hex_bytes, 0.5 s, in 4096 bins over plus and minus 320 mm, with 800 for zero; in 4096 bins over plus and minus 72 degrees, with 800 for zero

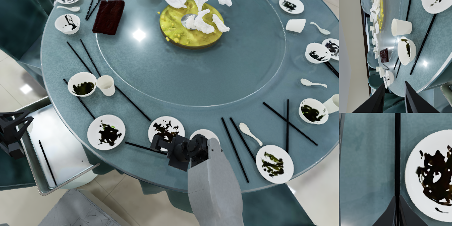R 37 688 141, -38 92 11, 27 -1 96, 5. L -414 572 231, 53 36 77, -16 93 -33, 26. Camera 737, 5 91 40, 100 -5 0

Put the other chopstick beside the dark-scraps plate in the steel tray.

8238137A87F87FF7FFFFF800800800800800800B49
